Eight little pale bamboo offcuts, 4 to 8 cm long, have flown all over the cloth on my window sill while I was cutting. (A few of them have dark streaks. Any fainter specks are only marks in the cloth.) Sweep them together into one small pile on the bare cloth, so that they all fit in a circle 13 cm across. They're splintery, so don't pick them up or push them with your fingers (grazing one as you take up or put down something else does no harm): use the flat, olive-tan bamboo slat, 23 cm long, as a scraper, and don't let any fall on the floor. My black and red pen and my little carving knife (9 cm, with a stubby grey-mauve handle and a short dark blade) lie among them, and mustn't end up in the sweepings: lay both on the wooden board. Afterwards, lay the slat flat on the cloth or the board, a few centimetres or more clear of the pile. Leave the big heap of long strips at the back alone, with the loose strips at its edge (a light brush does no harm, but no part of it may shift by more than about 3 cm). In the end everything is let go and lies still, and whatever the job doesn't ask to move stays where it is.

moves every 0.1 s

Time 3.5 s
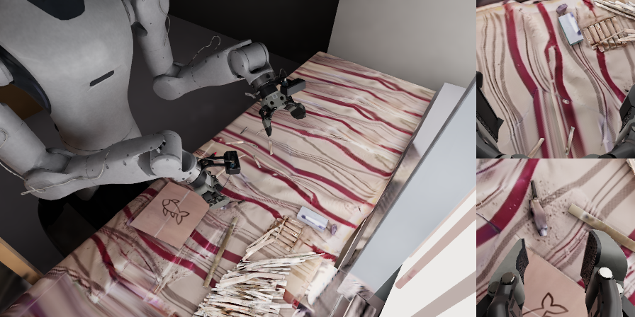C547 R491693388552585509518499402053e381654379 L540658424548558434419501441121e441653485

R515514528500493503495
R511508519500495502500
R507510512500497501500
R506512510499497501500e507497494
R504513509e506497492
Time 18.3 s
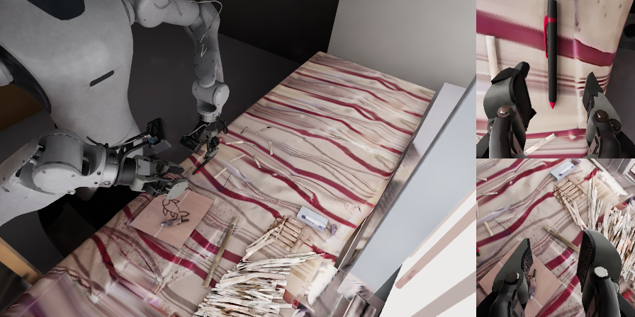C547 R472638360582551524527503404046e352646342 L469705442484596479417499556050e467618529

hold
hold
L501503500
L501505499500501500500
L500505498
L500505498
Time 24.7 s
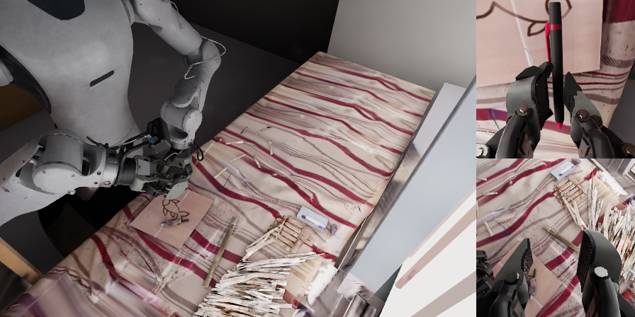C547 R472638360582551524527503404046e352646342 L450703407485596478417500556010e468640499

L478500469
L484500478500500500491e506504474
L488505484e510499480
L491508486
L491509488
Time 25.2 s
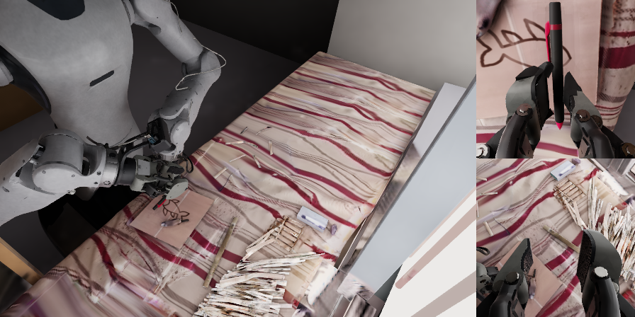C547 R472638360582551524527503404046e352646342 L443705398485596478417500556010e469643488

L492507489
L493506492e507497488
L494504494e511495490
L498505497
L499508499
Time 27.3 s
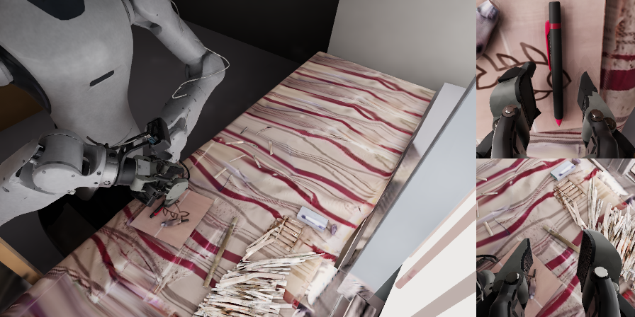C547 R472638360582551524527503404046e352646342 L441709395485596479417499556039e473641483

L503478499
L508469499
L522477498501497499500e522484497
L534489500502496498500e525480498
L539495501502497497500
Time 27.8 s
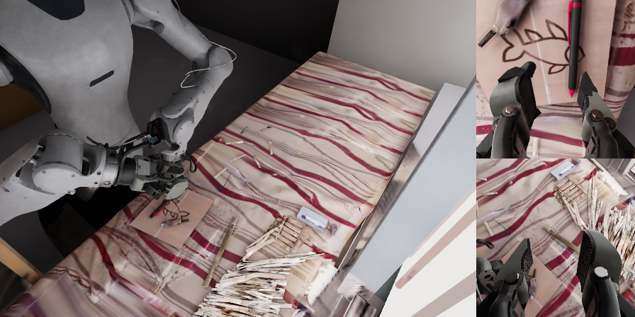C547 R472638360582551524527503404046e352646342 L449700395486597480416499553039e480636482

L537498500502497498500
L539499499502496498500
L539500500503495498500e518482498
L539500497503495498500e519481494
L541500494503496497500
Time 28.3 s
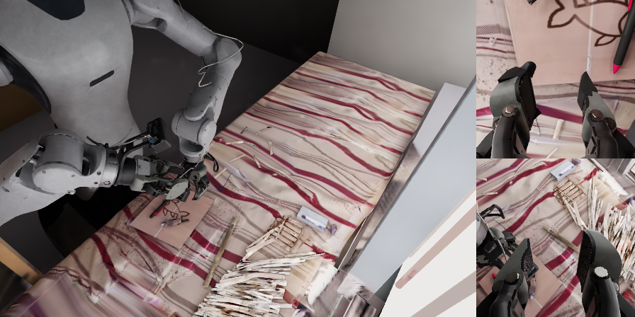C547 R472638360582551524527503404046e352646342 L467699395490598484412498548039e487629481

L538500494503497497500
L536500490503496498500
L535500484502496498500e511487480
L534500483502496498500e511485478
L533500481503497498500
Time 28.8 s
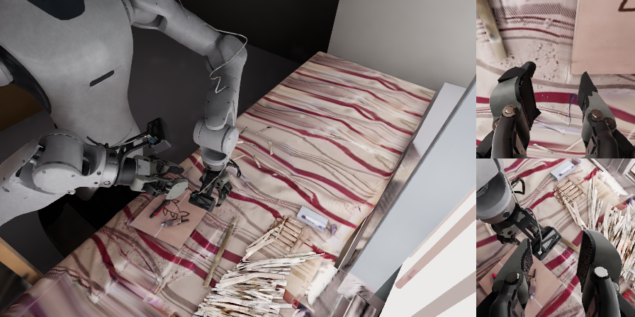C547 R472638360582551524527503404046e352646342 L484700389494599489409499542039e491624473

L529501479503497498500
L525501480502497498500
L517500487502498499500e504489481
L513503490501498500506e504488484
L514505490501498499506
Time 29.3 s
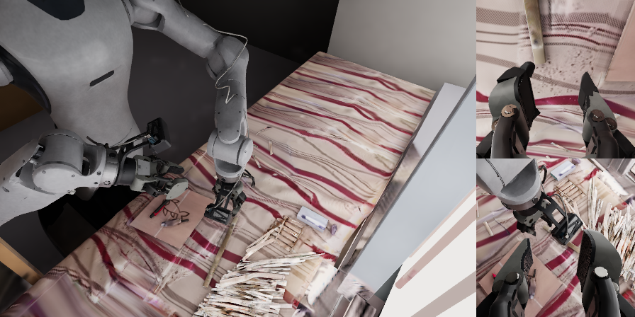C547 R472638360582551524527503404046e352646342 L494701382496600492408499538042e492620463

L512506492
L508504493
L507504494501499499500
L506503495e502492489
L503504496e502492492
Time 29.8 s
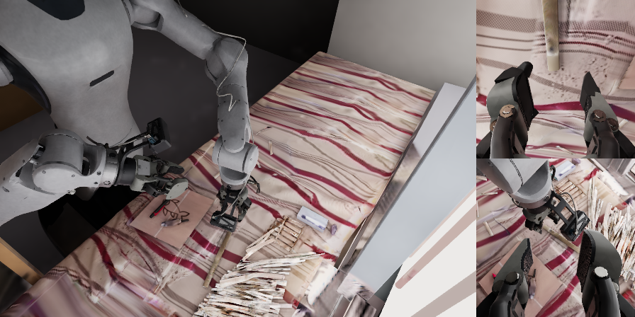C547 R472638360582551524527503404046e352646342 L497703379497600493407499537044e491619458

L504505499
L502507499
L501506499
L500504500
L499502500
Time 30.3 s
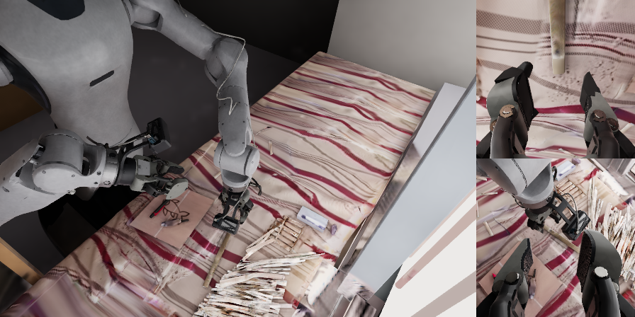C547 R472638360582551524527503404046e352646342 L498705378497600494407500537044e491618456

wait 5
L499503499
L499505498
L499505499
L499505499
L499506499
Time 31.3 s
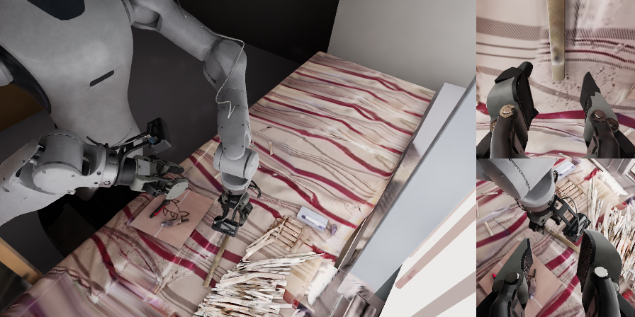C547 R472638360582551524527503404046e352646342 L498708377497600493407500537044e490619455

L499506499
L499506499
L499506499
L499506499
L500506499
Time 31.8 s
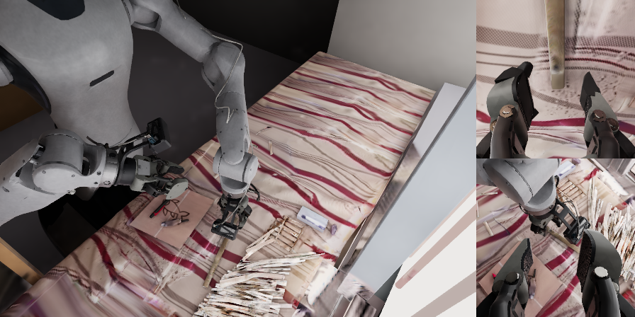C547 R472638360582551524527503404046e352646342 L497711377497600493407500537044e489620454

L500507499
L499506500
L499505501
L500505500
L500505500
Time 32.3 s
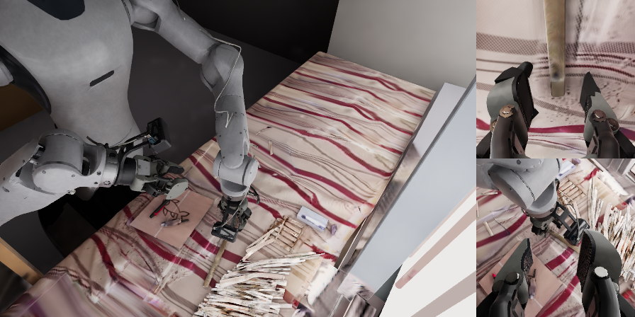C547 R472638360582551524527503404046e352646342 L497713377497600493407500537044e488621453

L500505500
L500505500
L500506500
L500500500
L500500500
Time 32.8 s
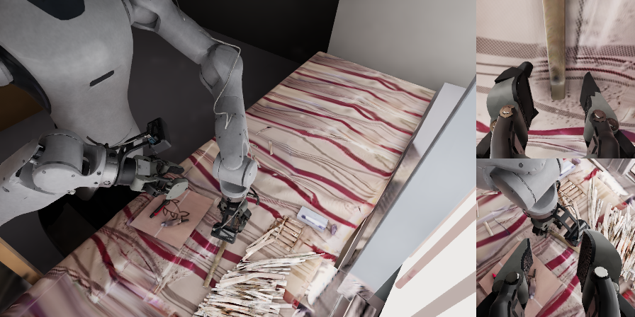C547 R472638360582551524527503404046e352646342 L497714376497600494407500537044e488621452

hold
hold
L500498499
L500497499
L500498500500500500460
L501498499499500500460
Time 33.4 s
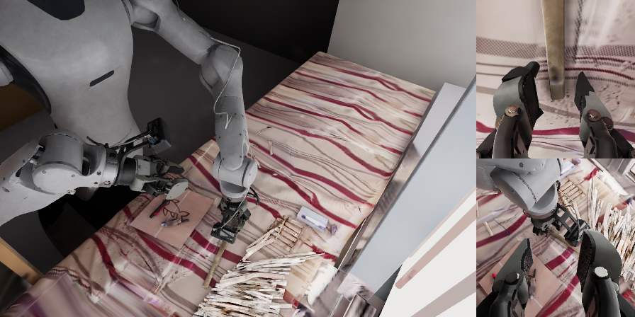C547 R472638360582551524527503404046e352646342 L497714376497600494407499537033e487621452

L501498499500500500467
L502499500500500499486
L502499500500500499486
L500499500500500500486
L501495500
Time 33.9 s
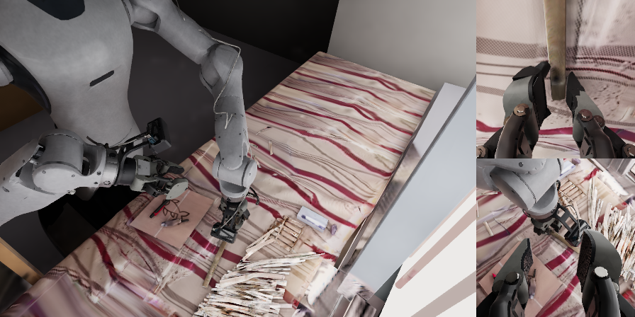C547 R472638360582551524527503404046e352646342 L497713376497600494407500537015e488621452

L501490500
L501485499
L500484499
L501490499
L501497500
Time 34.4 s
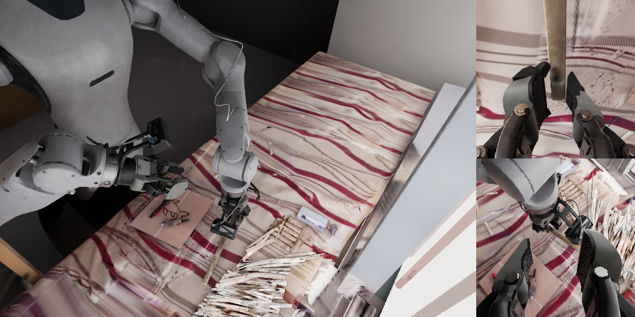C547 R472638360582551524527503404046e352646342 L497708376497600494407500537015e490619454

hold
hold
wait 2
L502500505499502499490
L504499510499503499490
L510499522500507499490
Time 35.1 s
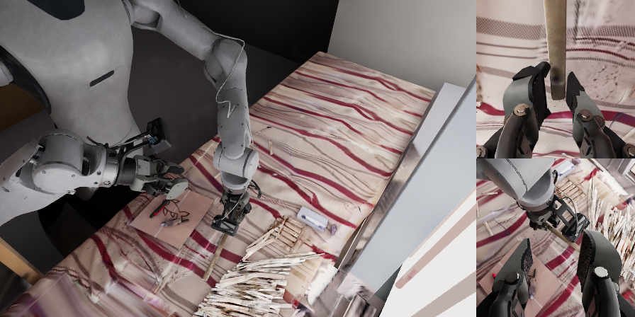C547 R472638360582551524527503404046e352646342 L499707379498600493409501541015e491619457

L514498530500510498490
L512499523500507498490
L510499523499507498490
L512498527498510498490
L517499536499510498490
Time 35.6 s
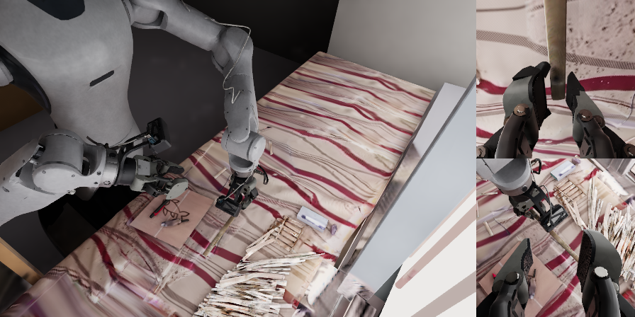C547 R472638360582551524527503404046e352646342 L506706392500600491416505555015e496615470

L509500522500506499490
L509499522500507499490
L511498527499510499490
L518498536499510497490
L509499521499506499490
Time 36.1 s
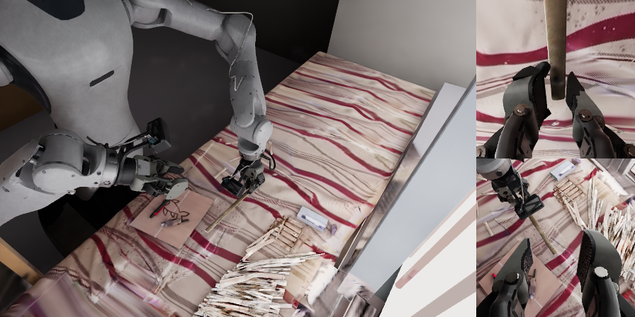C547 R472638360582551524527503404046e352646342 L512705405502599489425509566015e498611484

L508500522500506500490
L511499527499510499490
L518499537500510498490
L509500523500506499490
L509501522500506500490
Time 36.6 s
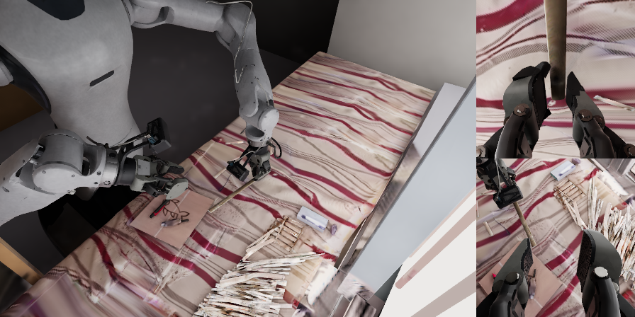C547 R472638360582551524527503404046e352646342 L518704417502599487436511576015e498607494

L510500527500510500490e502481515
L517500537501510499490e502477519
L512499522500506499490
L511500522501506500490
L513500527500509500490
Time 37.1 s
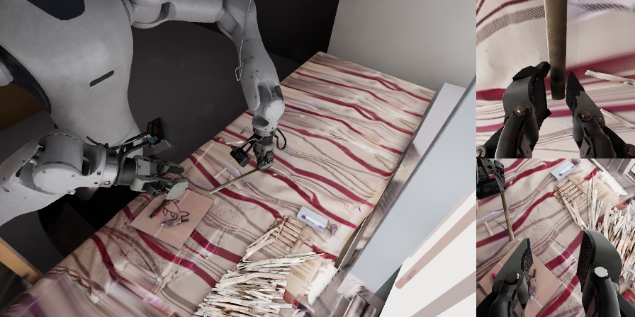C547 R472638360582551524527503404046e352646342 L523704429499599486449512585015e498600500

L519500537501510499490
L512500523501505500490e502485505
L511500522501505500490e502485502
L515500527502510500490
L519501537503510500490
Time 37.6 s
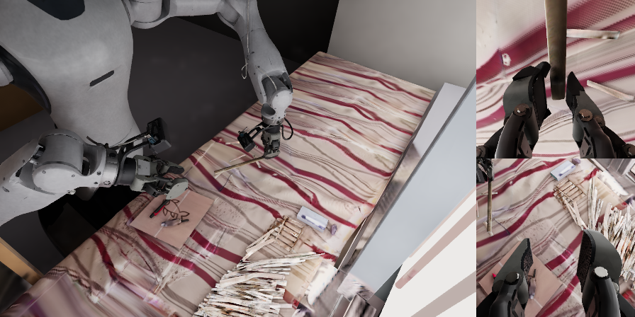C547 R472638360582551524527503404046e352646342 L529704443497599488463510592015e498594504

L512501522501505500490
L512501522501506500490
L513502527502510500490
L519502537504510500490
L511501523502505500490
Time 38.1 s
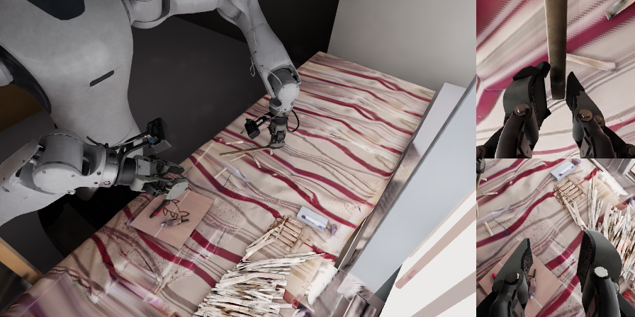C547 R472638360582551524527503404046e352646342 L535705456495599491477507597015e498591506

L512501523502505500490
L514502528502509500490
L519503536504510500490
L511501522503506500490
L511501522503506499490
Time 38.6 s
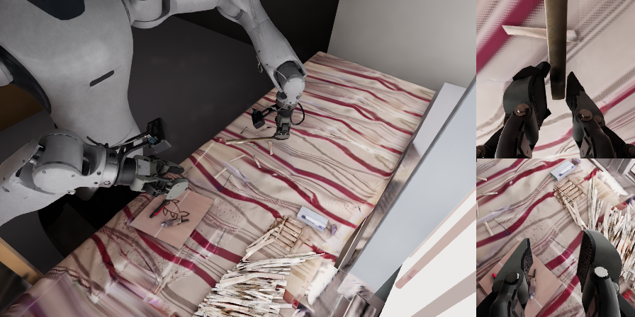C547 R472638360582551524527503404046e352646342 L541706468494600496491504599015e498590507

L513502526502509500490
L517503536504510500490
L512502523503506500490
L511502521502506500490
L513502526502509500490
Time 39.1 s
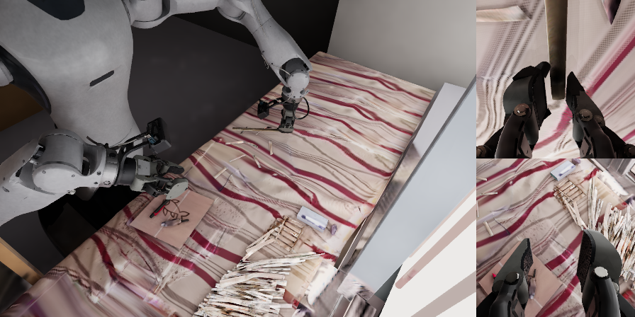C547 R472638360582551524527503404046e352646342 L548706481493600499506501600015e498591506

L514503533504509499490
L509503522503506499490
L507504517502505500490
L507505516502505500490
L507505516502504500490
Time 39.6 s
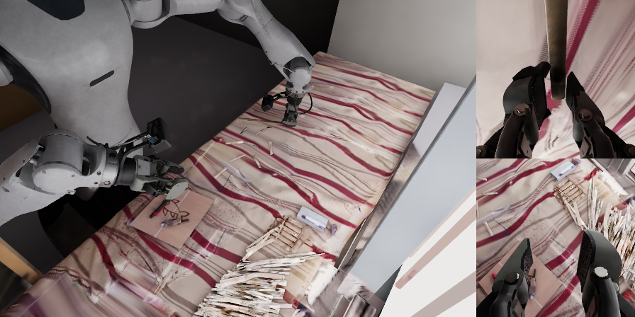C547 R472638360582551524527503404046e352646342 L553708490495600503516497599015e498592505

L504504512502504500490
L503503511502503500490
L503503508
L502502505
L500505502
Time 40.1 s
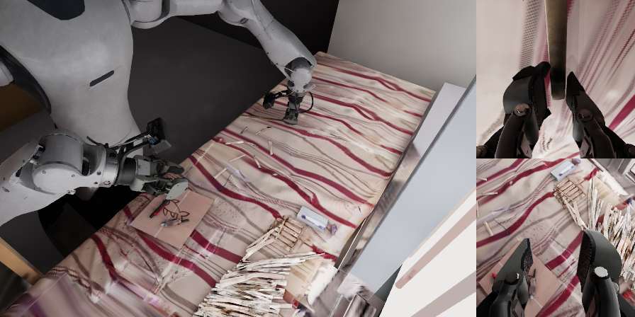C547 R472638360582551524527503404046e352646342 L555709495495600505520496598015e498594504

L499507501500501500490
L500508502
L500507502
L500504501
hold
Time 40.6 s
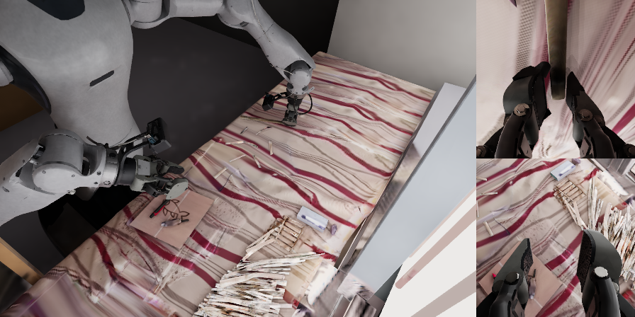C547 R472638360582551524527503404046e352646342 L554712496495600505521496598015e499596502

hold
hold
L501500499
L501500499501501500490
L501501499
L500502500
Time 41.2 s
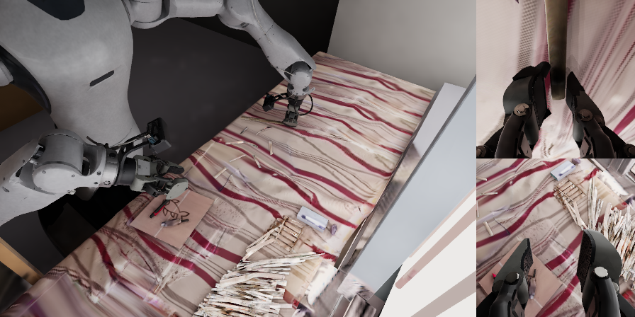C547 R472638360582551524527503404046e352646342 L555712495495600506522495597015e499596502

L500503501
L499503501
L499503500
L500503500
L500503500
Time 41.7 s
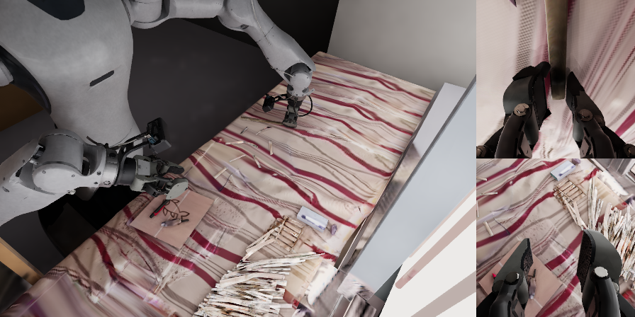C547 R472638360582551524527503404046e352646342 L555713495495600506522495597015e499597501

L500503500
L500500500
hold
L500499500
hold
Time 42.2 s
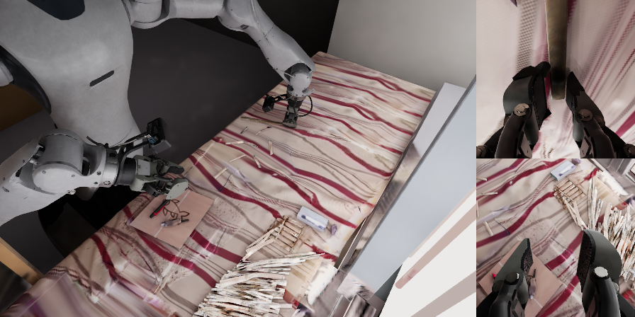C547 R472638360582551524527503404046e352646342 L555713495495600506522495597015e499597501

hold
L500500499
L499500496
L497500488500499500490
L495500482
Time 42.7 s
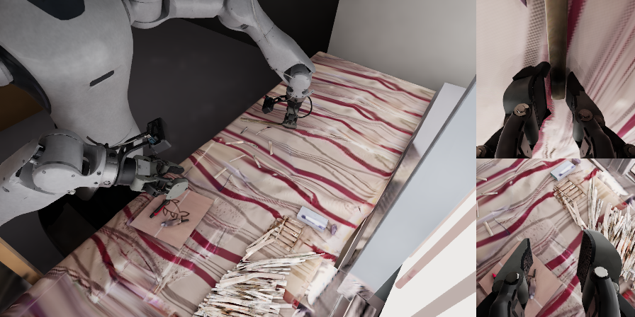C547 R472638360582551524527503404046e352646342 L554713493495600507520494598015e499597501

L494500475
L494500471499500500490
L493500470499499500490
L493500470
L493500471499499500490
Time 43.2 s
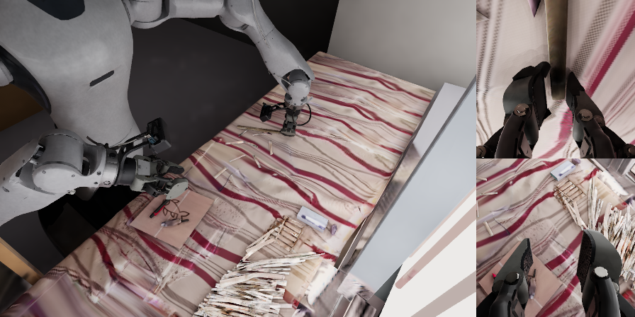C547 R472638360582551524527503404046e352646342 L551713481495600507518494598015e500596498

L493500471499498500490
L493500472499498500490
L493500472499498500490
L493500474499498500490
L494500475499497500490
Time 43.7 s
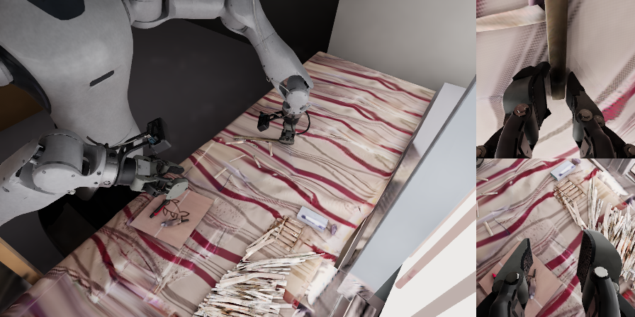C547 R472638360582551524527503404046e352646342 L548713469496600506513495599015e501596495

L494500476499496500490
L494500477499496499490
L495500479500495499490
L495500480500495500490
L495500482499493500490
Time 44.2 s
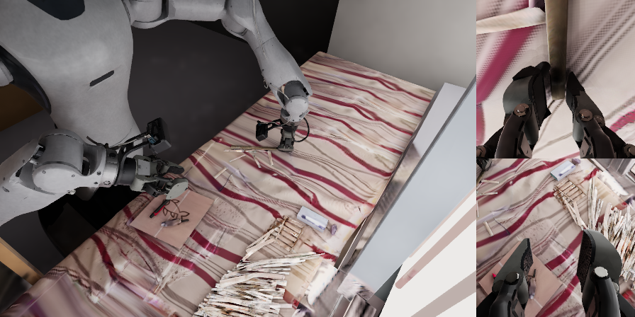C547 R472638360582551524527503404046e352646342 L546713459496600505503495600015e502596492

L496500486499492500490
L496500490500493500490
L497500492500494500490
L498501495500496500490
L499501497500497500490
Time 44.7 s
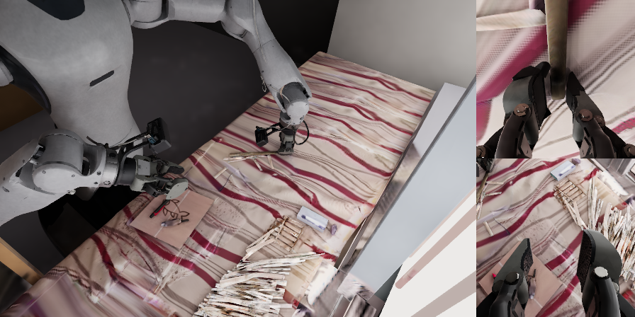C547 R472638360582551524527503404046e352646342 L545713455496600504492495600015e502597491

L499498501
L499495505
L500493507
L501493507
L500496504
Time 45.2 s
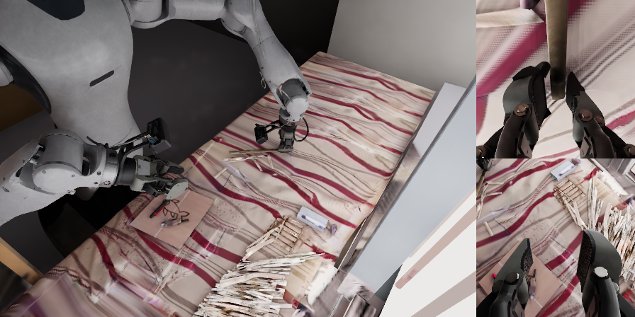C547 R472638360582551524527503404046e352646342 L544711457496600504491495599015e501596493

L500498502
hold
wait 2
L500494502
L501489501500498500490
L504490502499493500490
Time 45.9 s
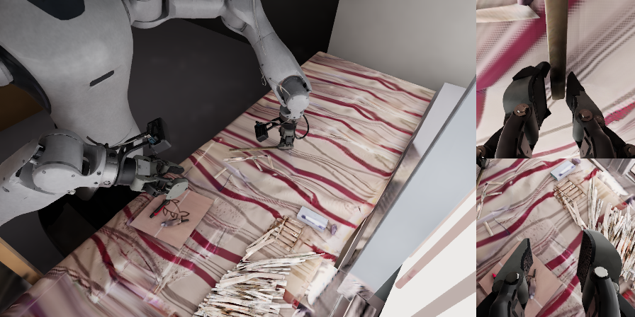C547 R472638360582551524527503404046e352646342 L544709458495600504488495599015e501594495

L505495503498488500490
L508498505499484499490
L508500507499482499490
L508500507498481499490
L508501508498481500490
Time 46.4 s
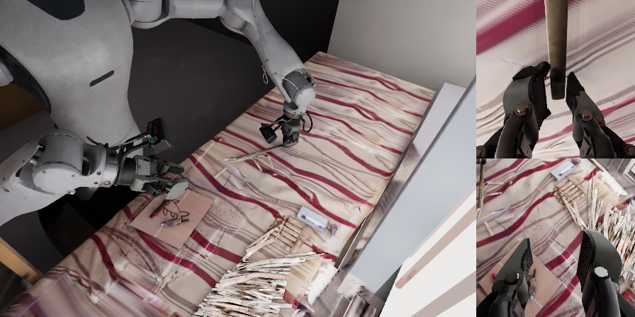C547 R472638360582551524527503404046e352646342 L548707460496600500459498591015e500596498

L508501507499481500490
L509501507499481499490
L508500507498481499490
L508500508499481499490e499500503
L508501508499481499490e500499501
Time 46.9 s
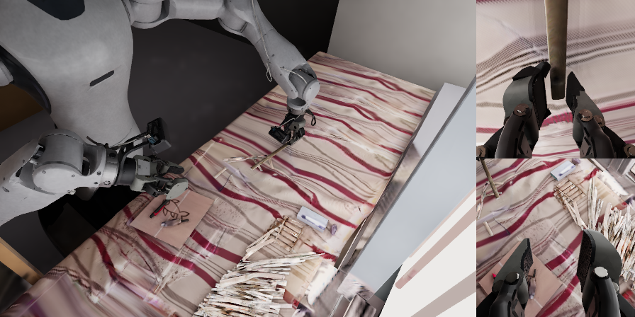C547 R472638360582551524527503404046e352646342 L552708464498600496431501572015e499598500

L509500508500482499490
L508500507500482499490
L508500507499481498490
L507502507499483498490
L506503507499485499490
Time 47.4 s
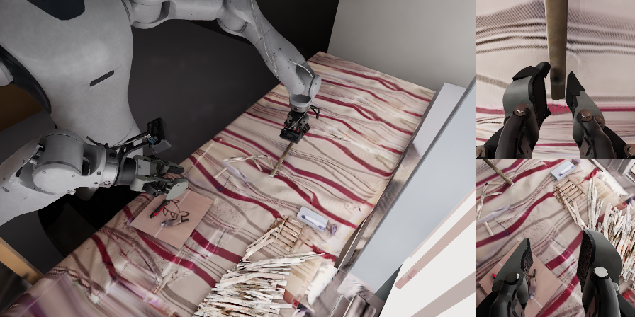C547 R472638360582551524527503404046e352646342 L556708467501600495412503547015e498599501

L503510504499491500490e502502492
L502517501500497500490e503504487
L497515501
L495509501
L485505505500501500490
